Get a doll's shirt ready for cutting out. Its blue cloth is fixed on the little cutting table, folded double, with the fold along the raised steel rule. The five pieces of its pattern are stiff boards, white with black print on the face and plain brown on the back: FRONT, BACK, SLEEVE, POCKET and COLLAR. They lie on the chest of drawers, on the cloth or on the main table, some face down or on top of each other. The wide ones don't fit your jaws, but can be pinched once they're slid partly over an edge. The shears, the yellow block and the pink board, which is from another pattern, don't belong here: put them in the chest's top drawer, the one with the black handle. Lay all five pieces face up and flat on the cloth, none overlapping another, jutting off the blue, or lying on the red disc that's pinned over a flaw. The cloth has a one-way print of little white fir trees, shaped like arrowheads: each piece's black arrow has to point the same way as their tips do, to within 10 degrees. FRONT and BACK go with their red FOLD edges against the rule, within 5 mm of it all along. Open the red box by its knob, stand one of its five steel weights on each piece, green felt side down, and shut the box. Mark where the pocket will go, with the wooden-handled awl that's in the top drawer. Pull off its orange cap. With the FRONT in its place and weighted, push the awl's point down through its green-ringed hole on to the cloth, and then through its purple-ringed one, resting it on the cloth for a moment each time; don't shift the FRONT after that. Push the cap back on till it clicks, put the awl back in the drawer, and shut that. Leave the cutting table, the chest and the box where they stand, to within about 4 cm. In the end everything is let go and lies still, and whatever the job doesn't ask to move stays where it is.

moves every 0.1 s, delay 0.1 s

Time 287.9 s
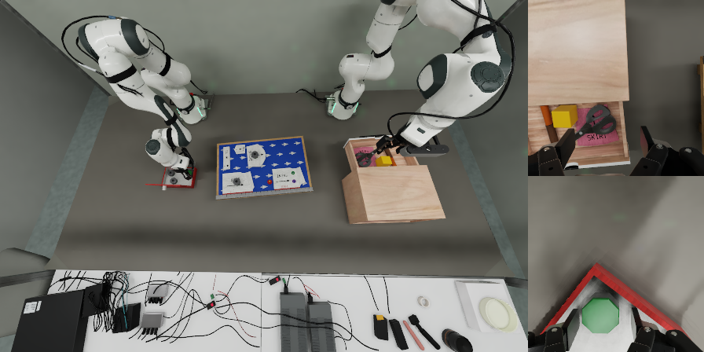C570 R370760346501600500559499419059e362603418 L618666333499600500400499500072e625591454

R498500500
hold
hold
hold
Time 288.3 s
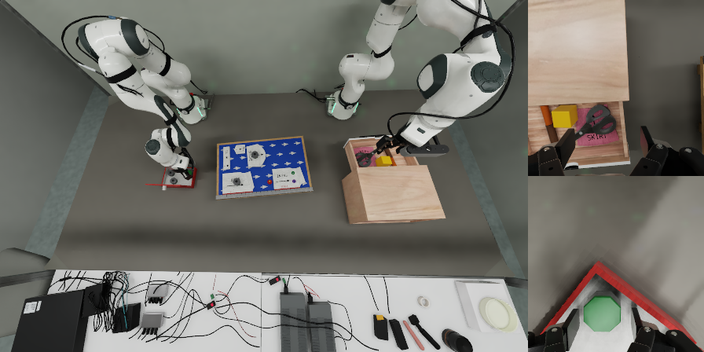C570 R370760346500600500560500420059e362603418 L618666333499600500400499500072e625591454

hold
R500499500500499500460 L490501501501498503500
R500499500500500500460 L481502503501496507500
R500499500500500500460 L454506507502491517500
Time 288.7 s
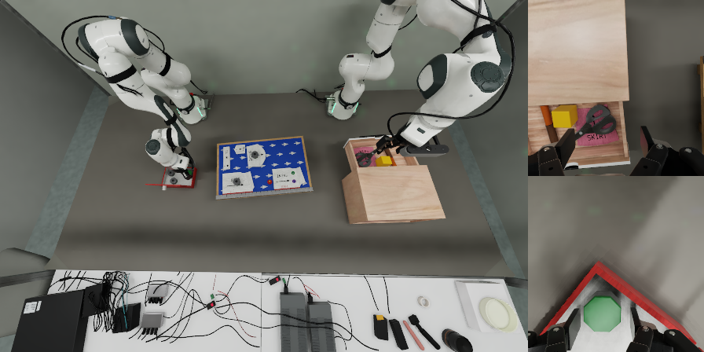C570 R370760346500600500560500420048e362603418 L618666333499600500400499500072e625591454

R500499500500500500461 L429510511503487527500
R500499500500500500461 L412514515505483534500
R500499500500500500461 L405517517506481537500
L403517518507480538500
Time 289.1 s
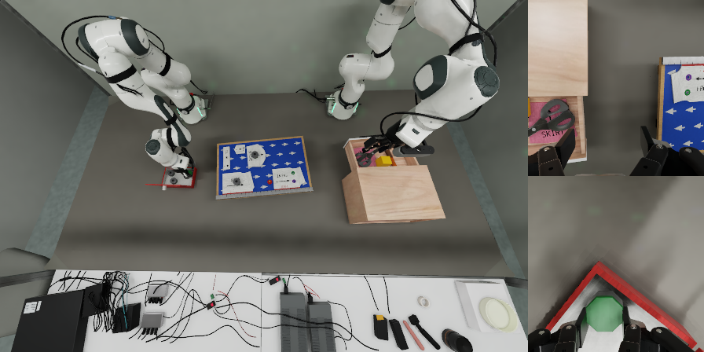C570 R370760346500600500560500420039e362603418 L599668336475597503404476488072e625591454

L403516520508480538500
R499492499 L403515521509481538500
R498485498 L405514522511481538500
R498470499 L407514522513482538500
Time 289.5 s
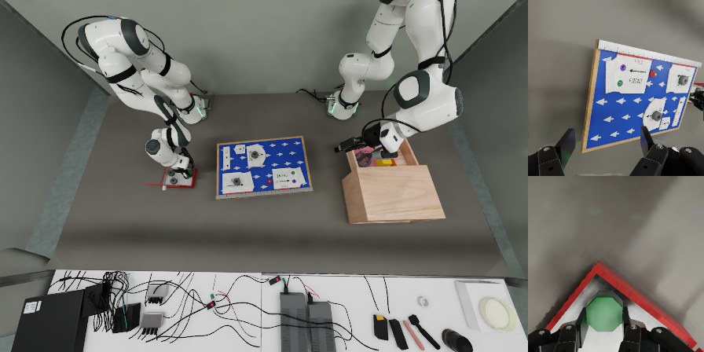C570 R370760346500600500560500420039e362603419 L570672340440580504423443470072e624591453

R498455498 L409514521514484537500
R516436499501506493490 L411516518515486536500
R534423501502512486490 L412518515516487536500
R557417503503520477490 L414520513517489535500
